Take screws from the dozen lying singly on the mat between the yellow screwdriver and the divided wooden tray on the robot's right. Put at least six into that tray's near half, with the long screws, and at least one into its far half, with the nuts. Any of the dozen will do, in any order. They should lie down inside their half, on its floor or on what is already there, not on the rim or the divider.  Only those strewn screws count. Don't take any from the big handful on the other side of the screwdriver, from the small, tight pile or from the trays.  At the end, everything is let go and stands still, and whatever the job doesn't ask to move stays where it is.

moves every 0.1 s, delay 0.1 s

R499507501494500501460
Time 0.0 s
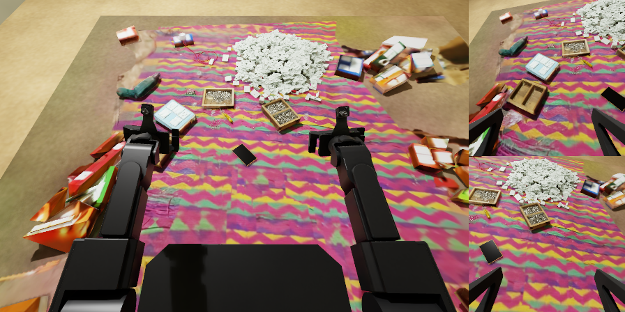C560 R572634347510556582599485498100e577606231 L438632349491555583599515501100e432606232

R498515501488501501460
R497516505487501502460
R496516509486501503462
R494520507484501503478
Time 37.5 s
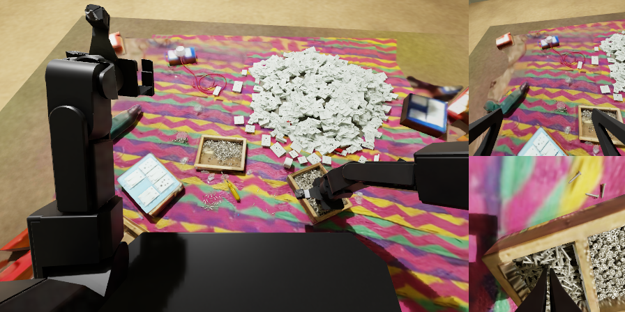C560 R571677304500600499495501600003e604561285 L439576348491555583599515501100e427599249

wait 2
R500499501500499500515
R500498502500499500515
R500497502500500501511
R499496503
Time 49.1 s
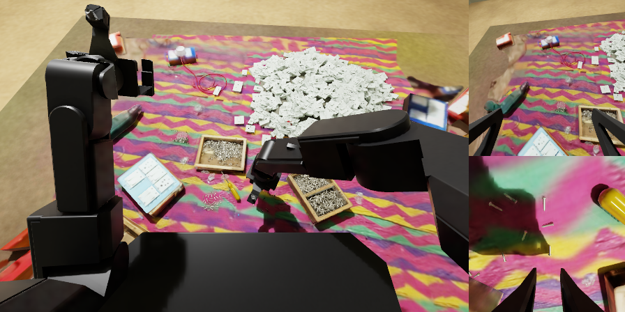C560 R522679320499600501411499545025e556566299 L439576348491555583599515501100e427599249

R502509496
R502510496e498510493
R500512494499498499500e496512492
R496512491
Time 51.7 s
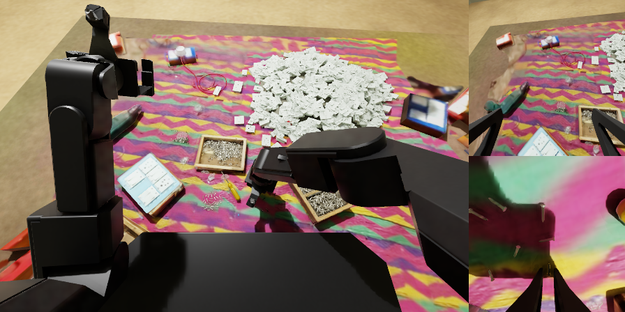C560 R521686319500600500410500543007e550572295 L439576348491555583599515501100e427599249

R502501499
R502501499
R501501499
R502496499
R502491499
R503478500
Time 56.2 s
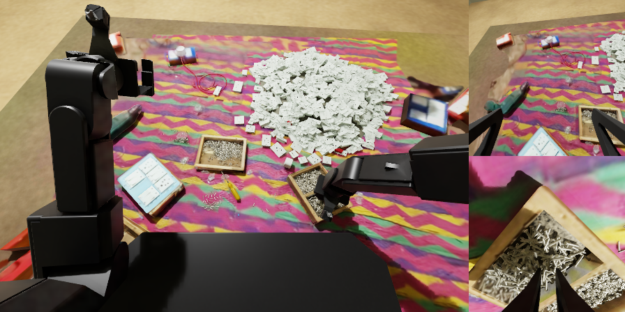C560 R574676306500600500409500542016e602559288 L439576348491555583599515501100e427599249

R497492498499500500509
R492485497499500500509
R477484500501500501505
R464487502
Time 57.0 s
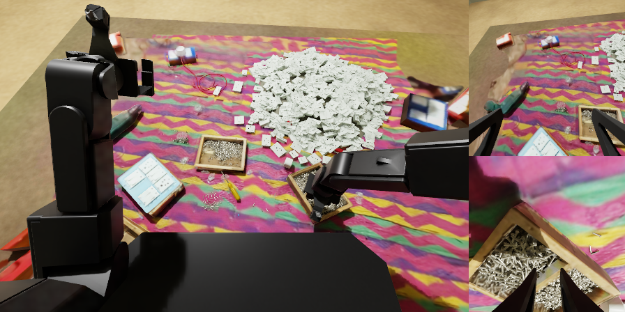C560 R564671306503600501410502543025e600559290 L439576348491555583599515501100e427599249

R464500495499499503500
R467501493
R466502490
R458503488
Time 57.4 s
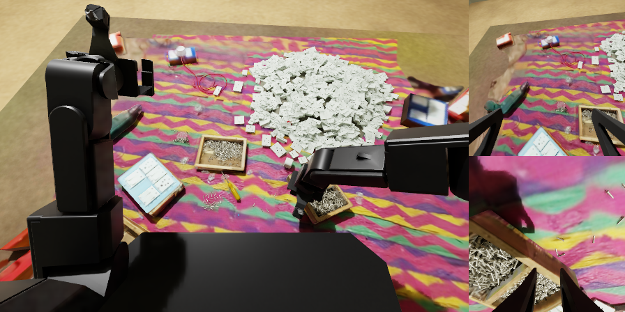C560 R552670308502600502409501542025e593562292 L439576348491555583599515501100e427599249

R464503489498499502500
R468504490
R469505491
R465506490e471510504
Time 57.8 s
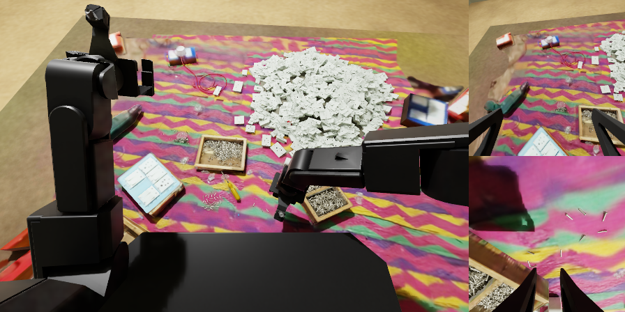C560 R538670306501600503409500541025e585565294 L439576348491555583599515501100e427599249

R468505490497500502500e476507504
R472507494
R475512495
R474514493
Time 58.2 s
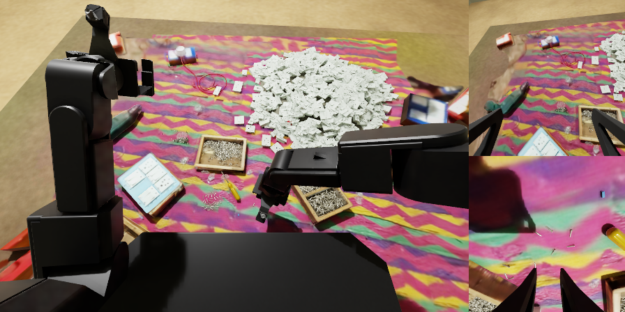C560 R525671305499600501409498541025e575568295 L439576348491555583599515501100e427599249

R474512489
R483514491
R494517496
R498518495
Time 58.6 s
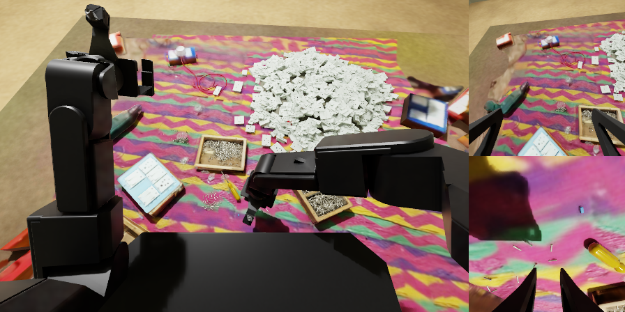C560 R517675304499600501409498541025e567571295 L439576348491555583599515501100e427599249

R496516494
R495514492
R498510493
R501510493
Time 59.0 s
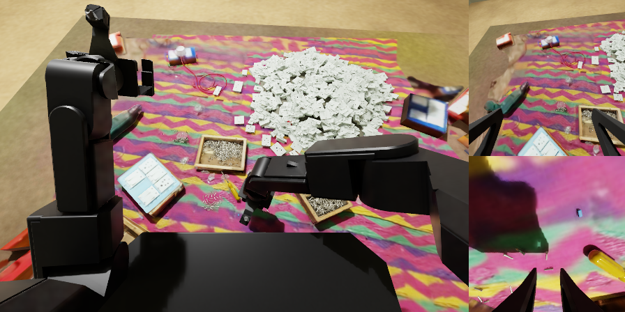C560 R515679305499600501409499542025e562573294 L439576348491555583599515501100e427599249

R501511494
R500513493
R499513492
R500510493
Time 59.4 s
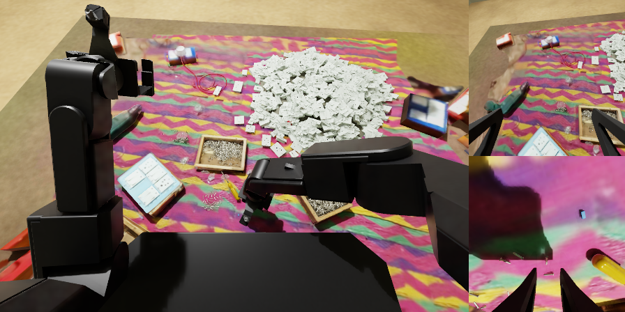C560 R515681305499600501409499542025e561574293 L439576348491555583599515501100e427599249

R501507493
R501505494
R500504493
R500504493
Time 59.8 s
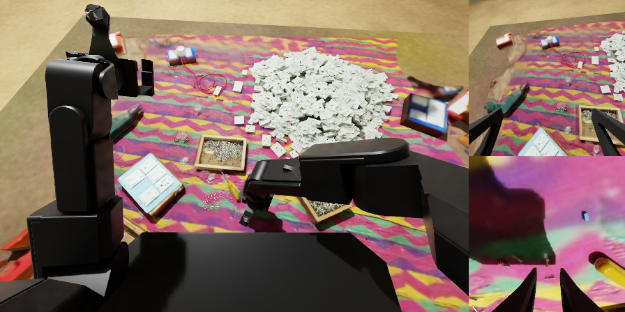C560 R516682305499600500409499542025e560575293 L439576348491555583599515501100e427599249

R499504493
R499503494
R499502497
hold
hold
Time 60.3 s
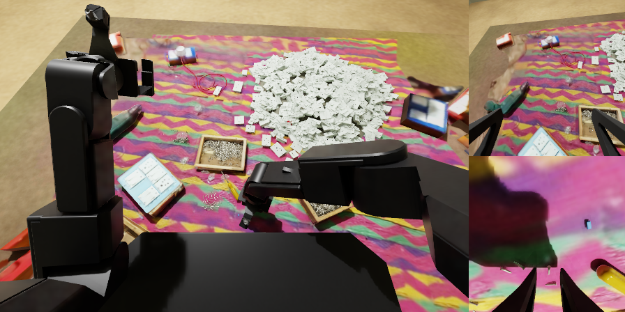C560 R515683303500600500409500542025e559575292 L439576348491555583599515501100e427599249

hold
R500503500
R499505499
R500506498
R500506497
R501506499
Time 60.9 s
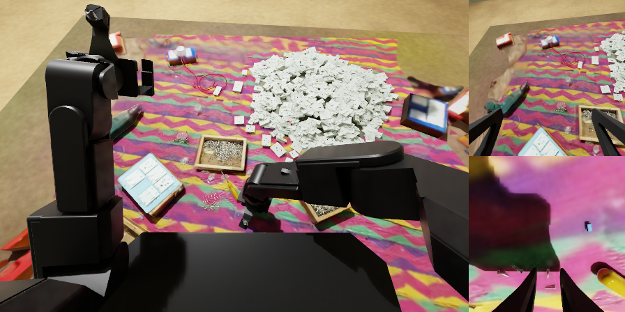C560 R515685303500600500409500542025e558576292 L439576348491555583599515501100e427599249

R501505500
R501503500501500500476
R501502500500500500476
R501502498500500500490
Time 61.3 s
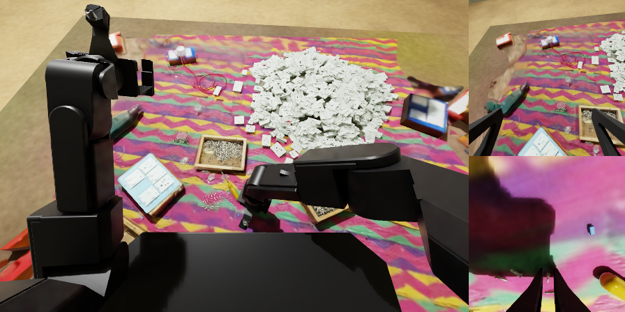C560 R515686303499600500409499542007e557576292 L439576348491555583599515501100e427599249

R502502499
R502502498
R501502498
R501497498
R502492498
R503480499
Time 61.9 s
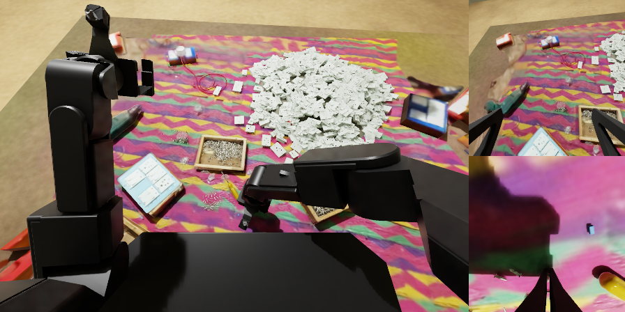C560 R515686303500600501409499541003e557576291 L439576348491555583599515501100e427599249

R505471501
R519466505
R529463513501499502499
R536470515
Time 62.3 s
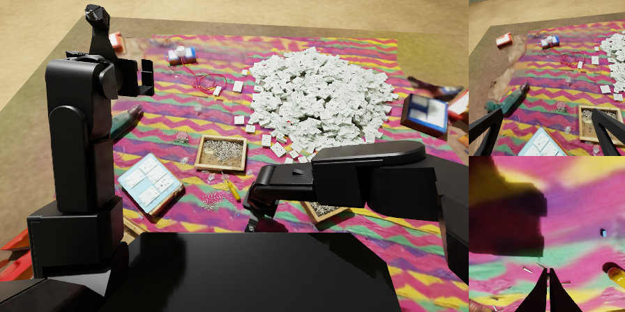C560 R521678298501600499408502540003e568574292 L439576348491555583599515501100e427599249

R535480511
R531486506
R533489506
R536490510502498501499e526478505
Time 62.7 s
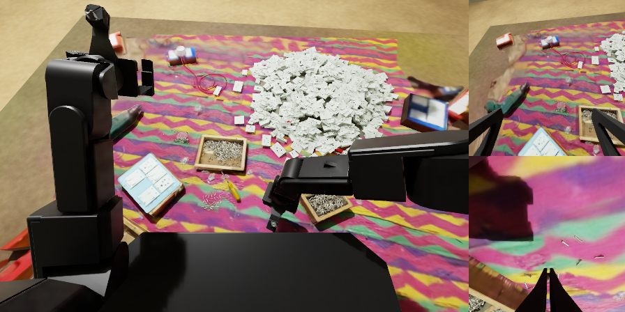C560 R536673299501600498409501541003e582568293 L439576348491555583599515501100e427599249

R538491512e524478505
R540491511
R538492510
R538493508
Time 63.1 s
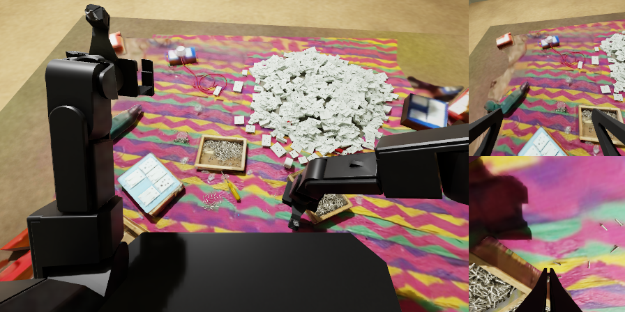C560 R550673300500600499408500539003e592563292 L439576348491555583599515501100e427599249

R538492510502499500499
R538492511
R534492511
R523492511
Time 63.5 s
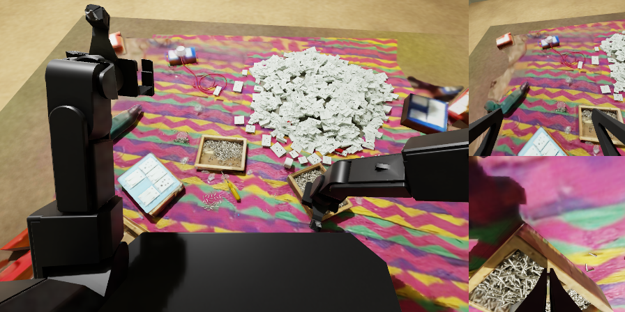C560 R565673299500600498408500538003e600559290 L439576348491555583599515501100e427599249

R518495511502499500499
R516497513
R519498512e511498493
R521498513503501498499e512499492
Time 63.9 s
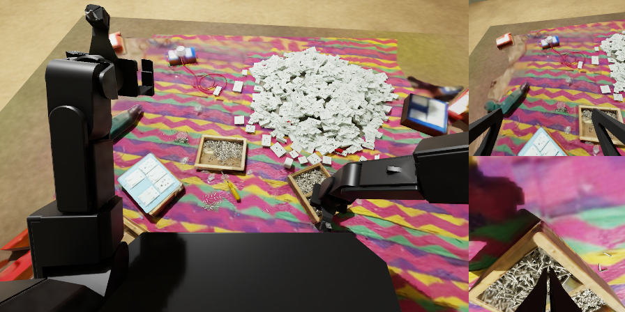C560 R570673299498600498406499535003e603557289 L439576348491555583599515501100e427599249

R516498511502504499499
R509503502
R506505503
R505506504
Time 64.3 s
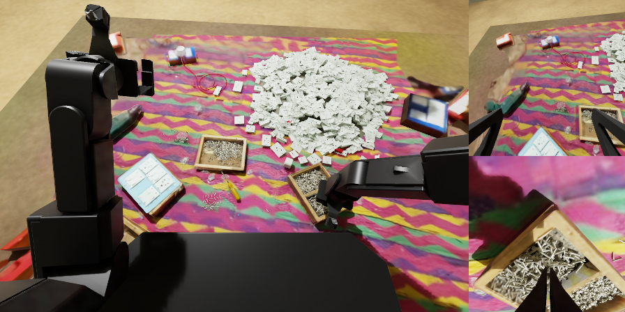C560 R575674302500600500407500537003e605557287 L439576348491555583599515501100e427599249

R505506504
R504505504
R502502504e502504497
R499500504e502503497
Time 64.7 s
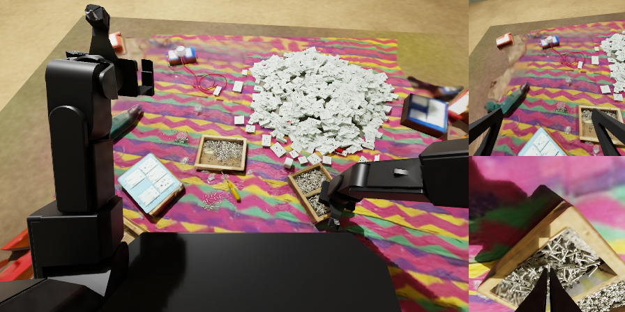C560 R578676302501600500407501537003e605559286 L439576348491555583599515501100e427599249

R497499503
R499498505
R499497506
R499497506
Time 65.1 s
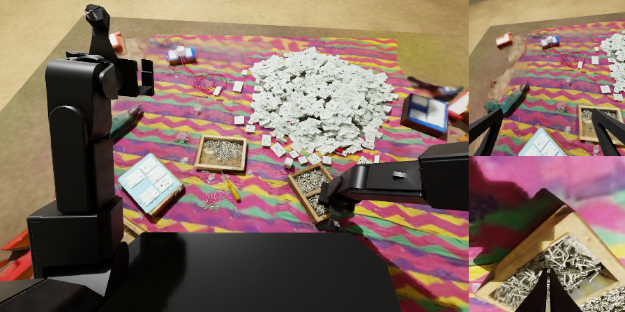C560 R577677301500600499407500537003e605560285 L439576348491555583599515501100e427599249

R500498505
R499498504
R499499504
R499499503
hold
R500499501500500500515
R500499500500499501515
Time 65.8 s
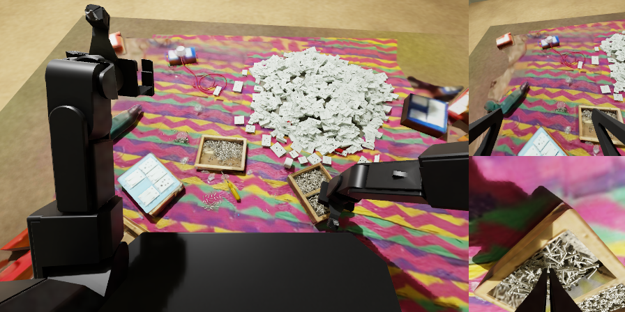C560 R577677301500600500407500537004e605560285 L439576348491555583599515501100e427599249

R500498500500499501512
R500498500
R497492502500499500510
R494485503501499500509
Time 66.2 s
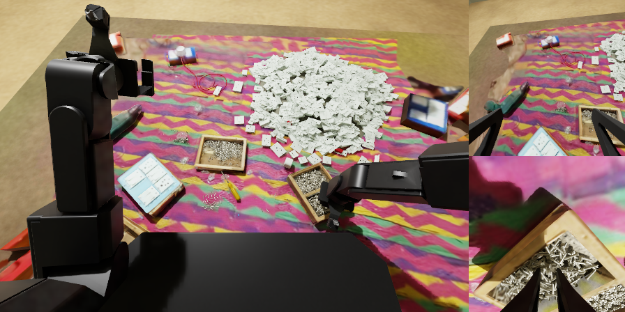C560 R577676301500600499407500537019e605559286 L439576348491555583599515501100e427599249

R479484509501499501505
R468486513501499501500
R474492511
R463495510500497504500
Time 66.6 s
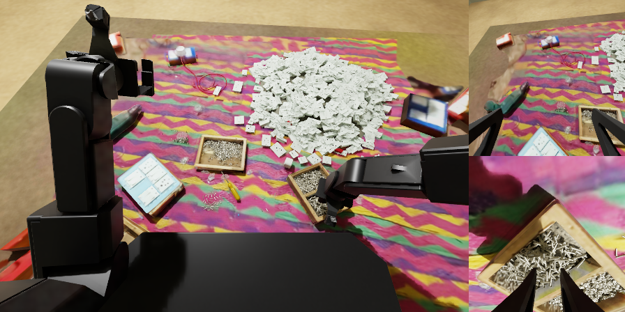C560 R573672303503600500407503537025e604558287 L439576348491555583599515501100e427599249

R464497510
R461498515
R457499517
R463500518501499500500
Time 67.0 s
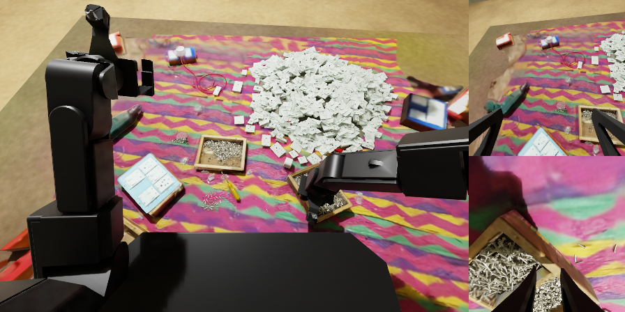C560 R558672305500600498406500534025e596560291 L439576348491555583599515501100e427599249

R467500517
R466504516
R468507516
R473509513501500500500
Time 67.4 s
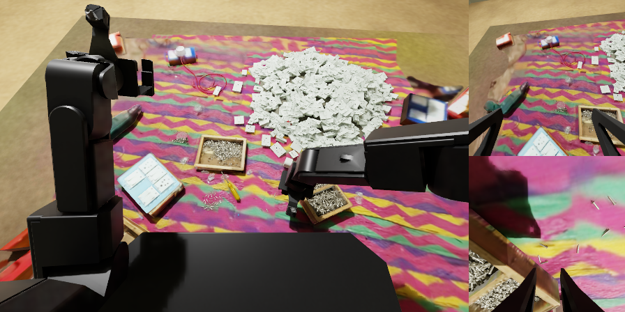C560 R546673310500600499405500532025e586563295 L439576348491555583599515501100e427599249

R483508506
R492511504
R496515501
R496517498e483508500
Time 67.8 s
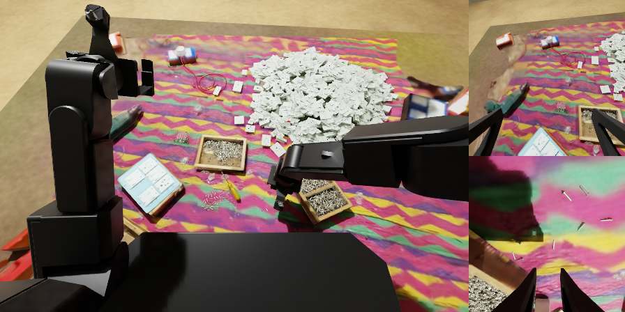C560 R538675315500600501406499533025e577565297 L439576348491555583599515501100e427599249

R496516495e484507499
R498513495
R500509496
R501510494498499500500
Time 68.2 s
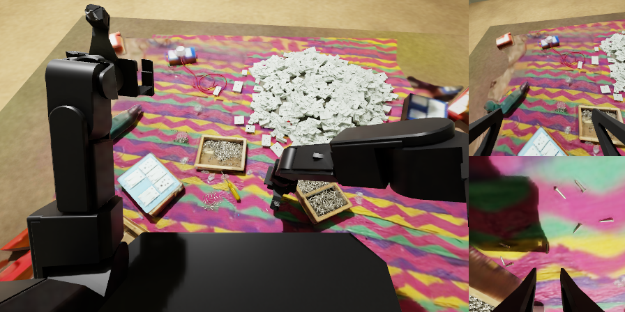C560 R536679317500600502406499533025e572567297 L439576348491555583599515501100e427599249

R500512492
R500513493
R500513493
R500509495
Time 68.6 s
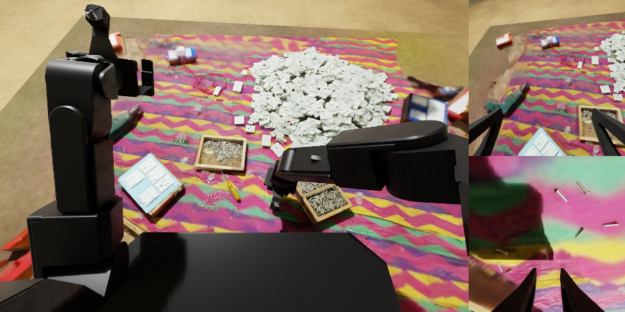C560 R536681316499600501406499533025e571568296 L439576348491555583599515501100e427599249

R501506495
R500505495
R500505495
R500504495
R499504494
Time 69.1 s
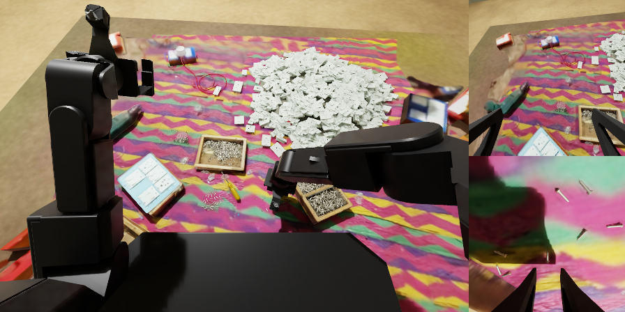C560 R536682316499600501406499533025e570569296 L439576348491555583599515501100e427599249

R499504495
R499503496
hold
hold
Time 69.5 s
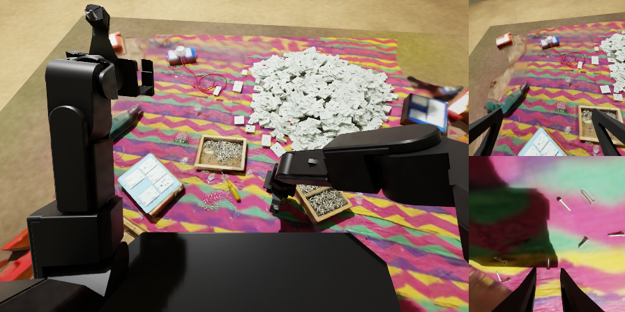C560 R536683315499600500405499532025e569570296 L439576348491555583599515501100e427599249

hold
R501502501
R501504501
R501506500
R500507498
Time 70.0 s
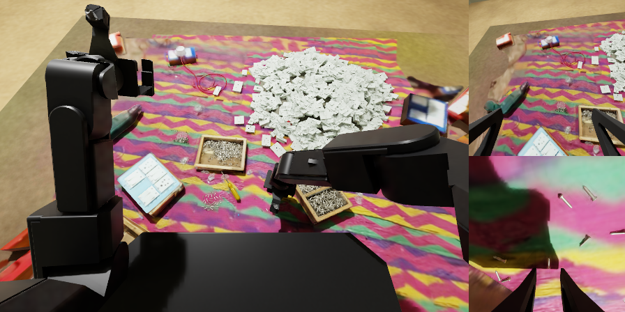C560 R536684315499600500405499532025e569570295 L439576348491555583599515501100e427599249

R500506498
R500505500
R500503501500500499475
R500502500500500499475
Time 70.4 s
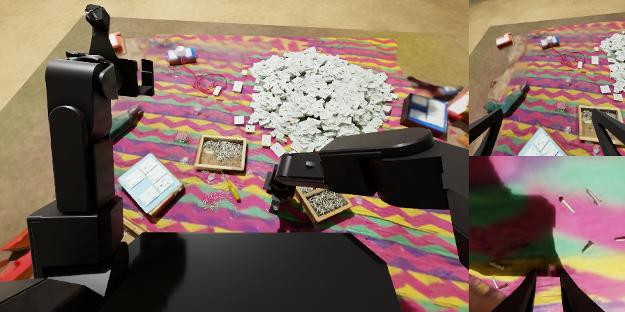C560 R536686315500600500405500532019e567571295 L439576348491555583599515501100e427599249

R498499499500500500489
R499499499
R498499499
hold
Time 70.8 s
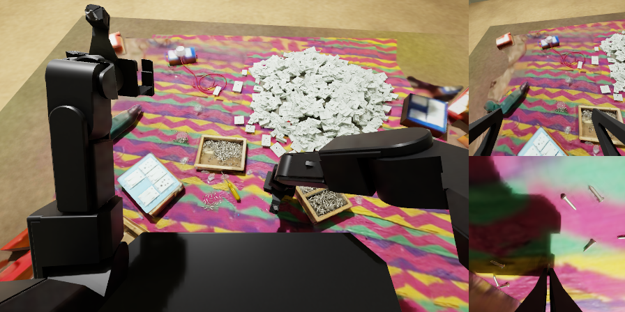C560 R537686315500600500405500532003e567571295 L439576348491555583599515501100e427599249

R500494500
R500488500
R500477500500501502499
R509469502500504502499
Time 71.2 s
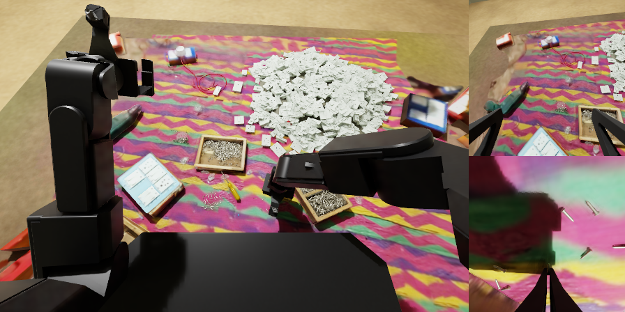C560 R536684312501600499405502531003e569570295 L439576348491555583599515501100e427599249

R526464508501506502499
R536464507501507502499
R540475500500506502499
R536485498501505502499
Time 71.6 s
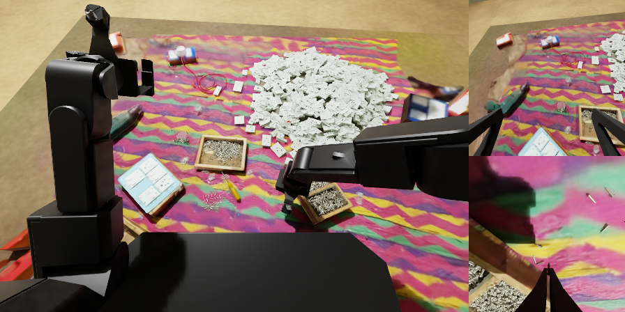C560 R548674311502600499407502538003e584563295 L439576348491555583599515501100e427599249

R532489499501504502499
R518491501500503502499
R523492503501504501499
R529493503501504501499
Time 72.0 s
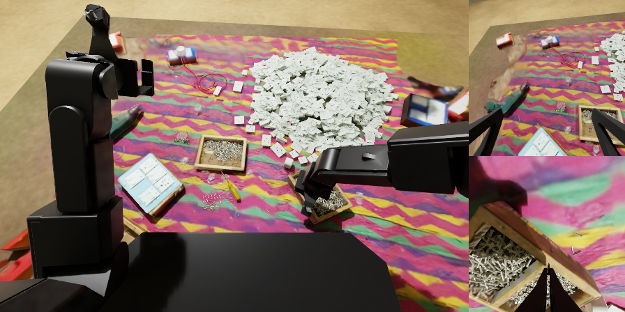C560 R560672309501600499409502542003e596560292 L439576348491555583599515501100e427599249

R536493501501505501499
R531494504501504500499
R522497503501503500499
R517500503
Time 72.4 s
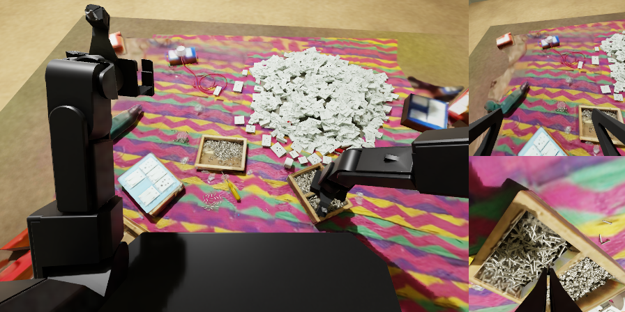C560 R571671308500600499412501547003e603557289 L439576348491555583599515501100e427599249

R518502502501502500499
R520502501500503499499
R522501503501503498499
R516504502
